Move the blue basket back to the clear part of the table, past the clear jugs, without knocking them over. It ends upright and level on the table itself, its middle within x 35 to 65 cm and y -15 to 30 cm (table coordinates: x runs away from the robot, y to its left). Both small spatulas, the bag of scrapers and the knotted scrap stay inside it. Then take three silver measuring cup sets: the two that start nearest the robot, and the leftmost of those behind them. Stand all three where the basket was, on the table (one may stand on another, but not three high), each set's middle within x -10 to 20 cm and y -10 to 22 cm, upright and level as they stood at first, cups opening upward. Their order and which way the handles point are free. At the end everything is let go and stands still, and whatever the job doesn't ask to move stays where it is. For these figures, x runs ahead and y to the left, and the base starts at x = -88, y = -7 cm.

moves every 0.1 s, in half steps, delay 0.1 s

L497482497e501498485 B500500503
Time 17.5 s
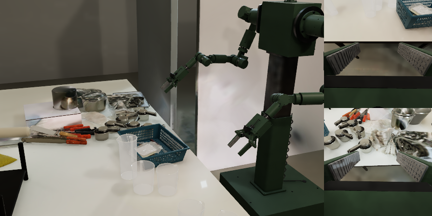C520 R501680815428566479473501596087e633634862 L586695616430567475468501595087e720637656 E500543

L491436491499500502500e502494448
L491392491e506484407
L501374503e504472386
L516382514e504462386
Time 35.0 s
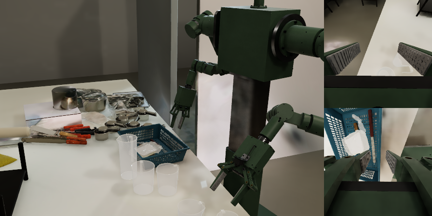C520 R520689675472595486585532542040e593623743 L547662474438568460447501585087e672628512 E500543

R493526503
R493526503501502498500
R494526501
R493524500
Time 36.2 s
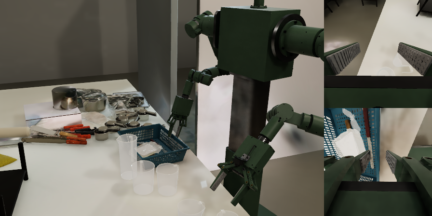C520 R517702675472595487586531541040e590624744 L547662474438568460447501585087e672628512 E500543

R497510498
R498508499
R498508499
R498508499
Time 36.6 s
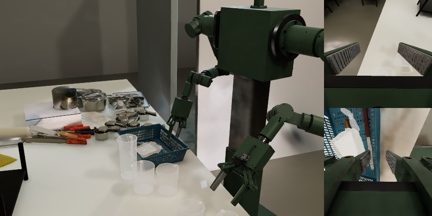C520 R516704675472595487586531541040e589625744 L547662474438568460447501585087e672628512 E500543

R497506501
R497506501
R498506499
R498504499
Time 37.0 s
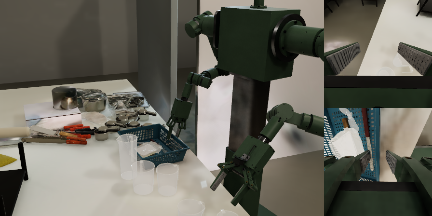C520 R516705675472595487586531541040e589625744 L547662474438568460447501585087e672628512 E500543

R498504499
R498504499
R498504499
R498506499
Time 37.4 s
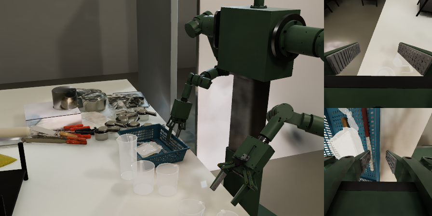C520 R515706675472595487586531541040e588625744 L547662474438568460447501585087e672628512 E500543

R498506499
R497504501
R497504501
R498504499
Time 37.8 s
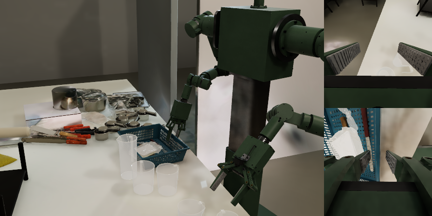C520 R515707675472595487586531541040e588625744 L547662474438568460447501585087e672628512 E500543

R498504499
hold
hold
hold
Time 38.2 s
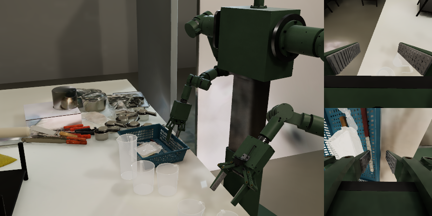C520 R515707675472595487586531541040e588625744 L547662474438568460447501585087e672628512 E500543

hold
R500500500500502500460
R500500500500502500460
R500502500500500500471
R500502500500500500489
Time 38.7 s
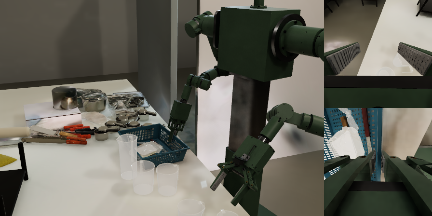C520 R515707675472595487586531540011e588625744 L547662474438568460447501585087e672628512 E500543

R500500500500502500489
R500500500500500500489 B500500500
R500500500
hold
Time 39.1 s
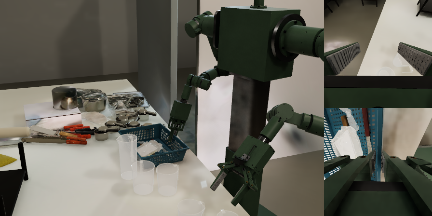C520 R515707675472595487586531540011e588625744 L547662474438568460447501585087e672628512 E500543

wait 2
R501488503
R501476506
R501474506
R501474506
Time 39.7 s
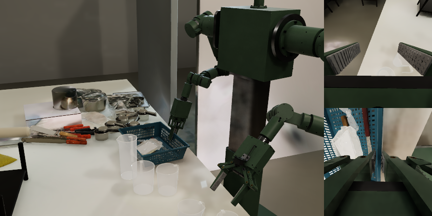C520 R515703676472595487586531540011e588625744 L547662474438568460447501585087e672628512 E500543

R501474506
R501474506
R501474506
R501474506
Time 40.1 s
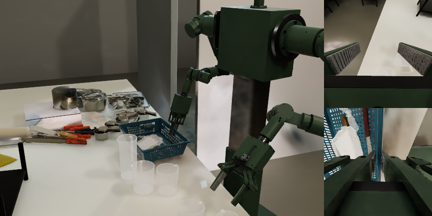C520 R515698677472595487586531540011e589624744 L547662474438568460447501585087e672628512 E500543

R501474506
R501474506
R501474506
R500474507
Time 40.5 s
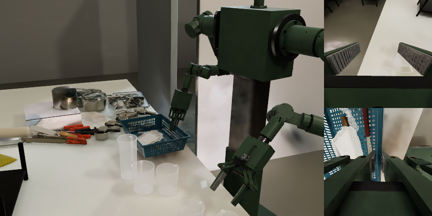C520 R516692678472595487586531540011e590624744 L547662474438568460447501585087e672628512 E500543

R498486503
hold
hold
hold
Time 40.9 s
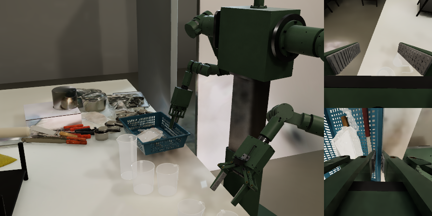C520 R516690679472595487586531540011e590624744 L547662474438568460447501585087e672628512 E500543

hold
R499490506499502502490
R499480513
R499480516
R497480517
R495484520
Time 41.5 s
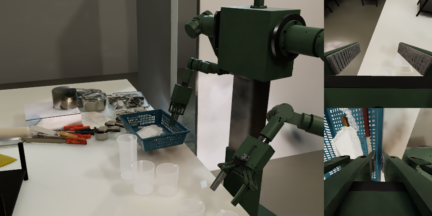C520 R515685682471595487586532539011e591623746 L547662474438568460447501584087e672628512 E500543

R492490524
R491494525
R491494525
R491492525
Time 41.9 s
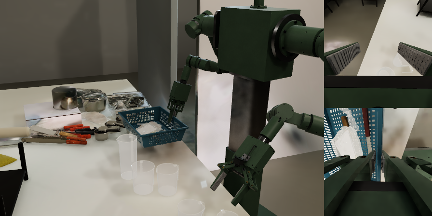C520 R513684687471595487586532539011e590622749 L547662474438568460447501584087e672628512 E500543

R490492524
R490492524
R491492525
R485496517
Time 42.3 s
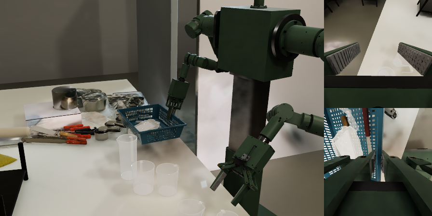C520 R511682693471595487586532539011e589622751 L547662474438568460447501584087e672628512 E500543

R476498509502502501490
R472496506
R472496506
R471498508499502502490
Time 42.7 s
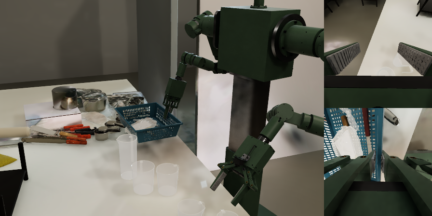C520 R506681695471595488587532539011e585624751 L547662474438568460447501585087e672628512 E500543

R471496508e485514486
R474496507500502500490e480516483
R481498505
R480500497500502500490
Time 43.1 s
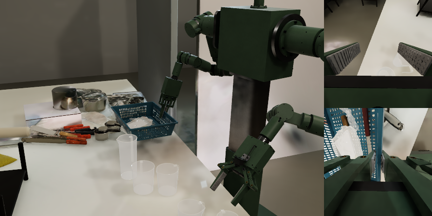C520 R501681696470595488587532537011e581627749 L547662474438568460447501585087e672628512 E500543

R475500491
R471498489500504500490
R473500490
R474500489499504502490
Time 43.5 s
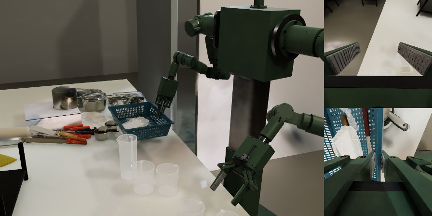C520 R496681695471595489588531536011e576630746 L547662474438568460447501585087e672628512 E500543

R473498490
R473498490
R473500490500502500490
R484500495
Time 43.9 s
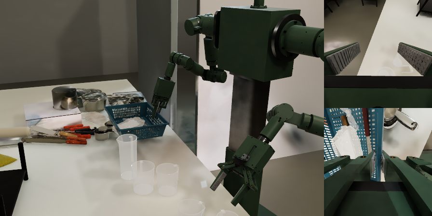C520 R490681692470595489588532534011e570632742 L547662474438568460447501585087e672628512 E500543

R483500494
R476500492498504499490
R473498490
R473500490
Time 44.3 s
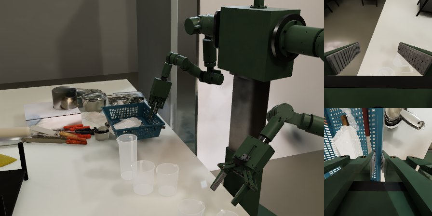C520 R486681691470595489589532533011e565634739 L547662474438568460447501585087e672628512 E500543

R473500490500504500490
R473500490
R473500490
R473498490499502502490
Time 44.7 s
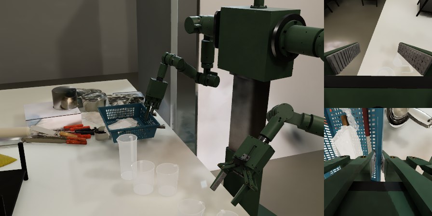C520 R481681689470595490590532531011e560635736 L547662474438568460447501585087e672628512 E500543

R484498495
R484500495500502500490
R476500492
R473500490500504500490
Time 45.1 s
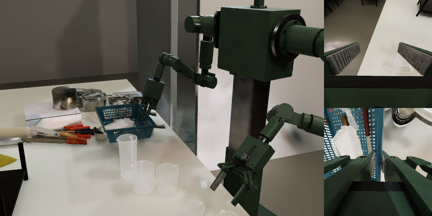C520 R476681687470595490590532530011e555636733 L547662474438568460447501585087e672628512 E500543

R475500491
R473500490500504500490
R473500490
R473498490
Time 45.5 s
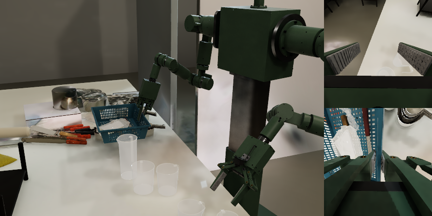C520 R470681685470595491591532528011e549636730 L547662474438568460447501585087e672628512 E500543

R473498490500502500490
R484500495
R486500496500502500490
R479500492500504500490
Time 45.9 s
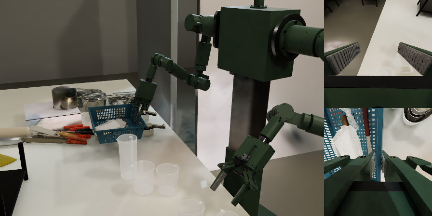C520 R466681684470595491591532527011e545636728 L547662474438568460447501584087e672628512 E500543

R473500490
R473500490
R473500490500504500490
R473500490
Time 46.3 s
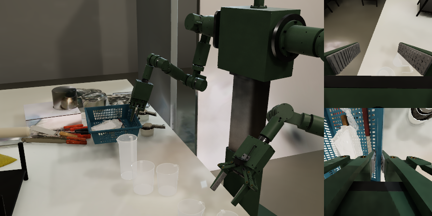C520 R460681682470595492592531525011e540636725 L547662474438568460447501584087e672628512 E500543

R473498490
R475498491499502502490
R484500495
R484500495
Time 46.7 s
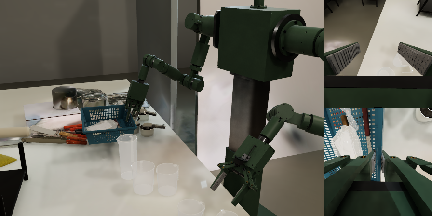C520 R455681680469595492592532524011e536635722 L547662474438568460447501584087e672628512 E500543

R476500492500504500490
R473500490
R475500491
R475498491500504500490
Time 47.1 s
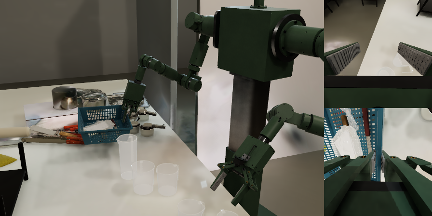C520 R451681679469595493592532522011e533635721 L547662474438568460447501584087e672628512 E500543

R473498490
R473500490
R475500491500502500490
R484500495
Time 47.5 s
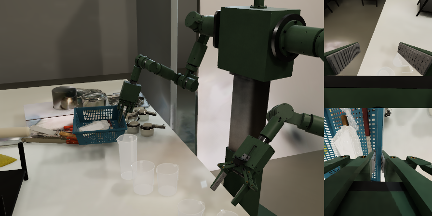C520 R445681677469595493593532520011e528633718 L547662474438568460447501585087e672628512 E500543

R485500493
R479500489500504500490
R475500487
R475500487
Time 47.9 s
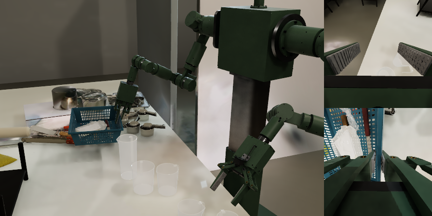C520 R440681674469595494593532519011e525632715 L547662474438568460447501585087e672628512 E500543

R475500487500504500490
R475500487
R475500487
R477500488500504500490
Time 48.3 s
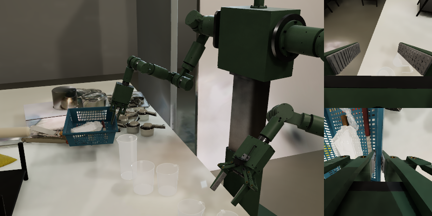C520 R435681672469595495593532517011e521630712 L547662474438568460447501584087e672628512 E500543

R480502483
R483504478
R486504477
R486504477
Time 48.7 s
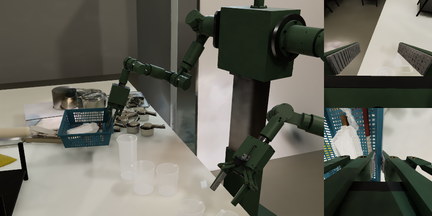C520 R432682668469595495593532516011e518628709 L547662474438568460447501585087e672628512 E500543

R485506479
R485506479
R486504477
R486504477
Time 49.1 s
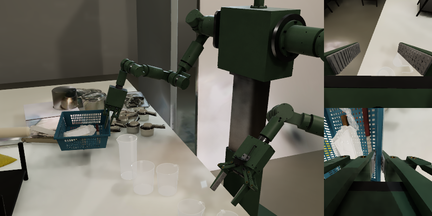C520 R428683663469595495593532516011e515626706 L547662474438568460447501585087e672628512 E500543

R490504478
R494506475
R494508472
R494506472
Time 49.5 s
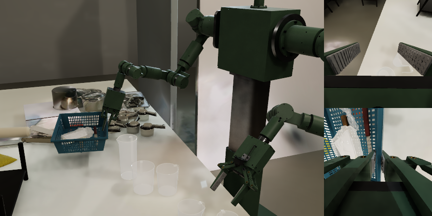C520 R426685657469595495593532516011e513624702 L547662474438568460447501584087e672628512 E500543

R495506474
R494506475
R493508474
R494508472
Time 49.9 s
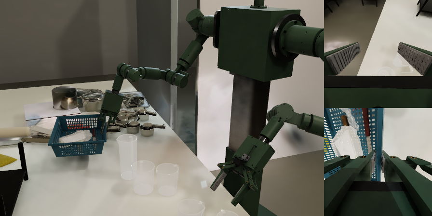C520 R425686652469595495593532516011e512622699 L547662474438568460447501584087e672628512 E500543

R497512479
R496518483
R496522483
R498522485
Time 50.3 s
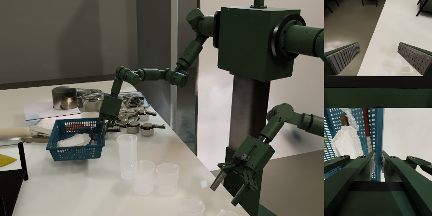C520 R424690647469595495593532516011e511620696 L547662474438568460447501584087e672628512 E500543

R497520486
R495520485
R496520483
R497518486
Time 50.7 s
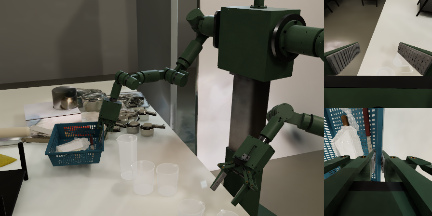C520 R424695644469595495593532516011e511619694 L547662474438568460447501584087e672628512 E500543

R499518494
R501520498
R502520501
R500518500
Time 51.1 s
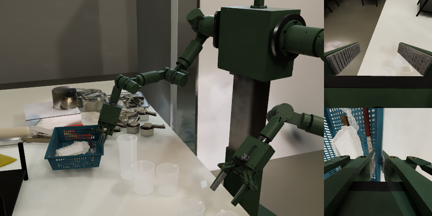C520 R423698643468595495593532516011e511619693 L547662474438568460447501584087e672628512 E500543

R500516500
R500512500
R500512500
R500512500
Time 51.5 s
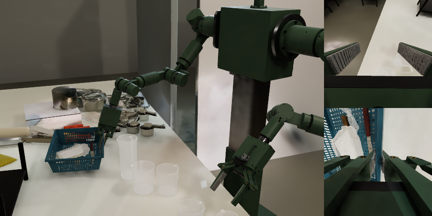C520 R423701643469595495593532516011e511619693 L547662474438568460447501584087e672628512 E500543

R500510500
R500510500
R500508500
R500508500
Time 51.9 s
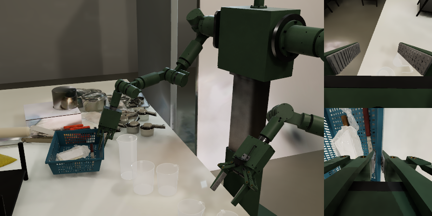C520 R423704643469595495593532516011e511619693 L547662474438568460447501584087e672628512 E500543

R500508500
R500506500
R500504500
R500504500
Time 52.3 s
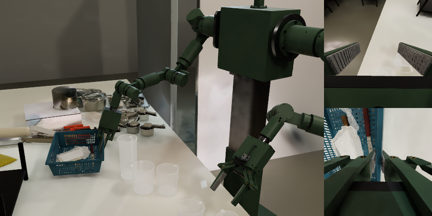C520 R423705643469595495593532516011e511619693 L547662474438568460447501584087e672628512 E500543

R500506500
R500506500
R500504500
R500504500
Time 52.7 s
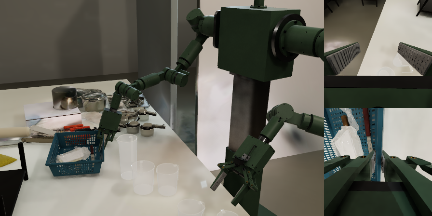C520 R423706643469595495593532516011e511619693 L547662474438568460447501584087e672628512 E500543

R500504500
R500504500
R500506500
R500506500
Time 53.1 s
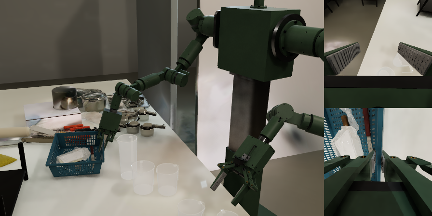C520 R423707643469595495593532516011e511619693 L547662474438568460447501584087e672628512 E500543

R500504500
hold
hold
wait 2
R500500500500502500532
